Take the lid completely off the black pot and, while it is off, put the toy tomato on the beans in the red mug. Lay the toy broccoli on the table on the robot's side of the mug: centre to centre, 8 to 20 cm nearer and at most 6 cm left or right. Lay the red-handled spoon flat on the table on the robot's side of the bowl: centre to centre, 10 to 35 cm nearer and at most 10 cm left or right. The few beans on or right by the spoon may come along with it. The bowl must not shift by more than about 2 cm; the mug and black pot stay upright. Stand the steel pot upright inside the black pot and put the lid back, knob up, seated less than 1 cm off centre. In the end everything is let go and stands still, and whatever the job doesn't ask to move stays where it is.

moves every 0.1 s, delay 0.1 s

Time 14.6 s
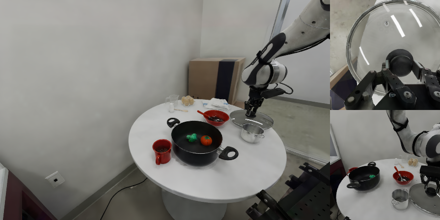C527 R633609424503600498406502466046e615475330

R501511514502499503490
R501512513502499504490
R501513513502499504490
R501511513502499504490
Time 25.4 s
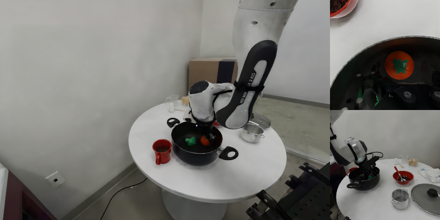C527 R548616375525593526531517407078e569460310

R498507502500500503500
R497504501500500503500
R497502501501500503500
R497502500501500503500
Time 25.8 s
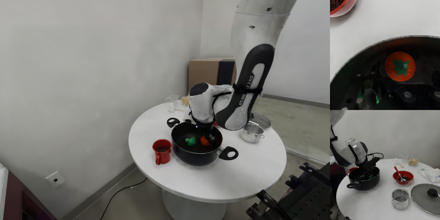C527 R548617376525593525531517407078e568461311

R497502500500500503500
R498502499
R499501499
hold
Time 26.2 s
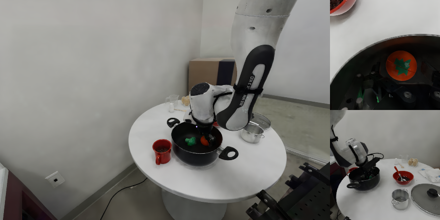C527 R547618376523594526531518407078e568462311

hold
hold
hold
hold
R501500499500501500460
